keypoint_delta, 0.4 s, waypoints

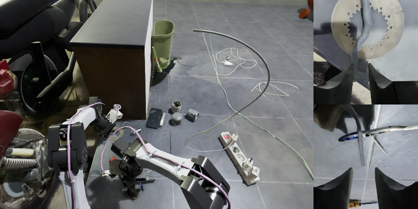R -36 744 258, -7 100 2, -7 -2 100, 33. L -261 794 493, 24 94 24, 71 0 -71, 22. Camera 821, 2 74 68, 100 -3 0

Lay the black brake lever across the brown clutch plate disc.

R492510498515499502508501492 L500501499499500498499500498
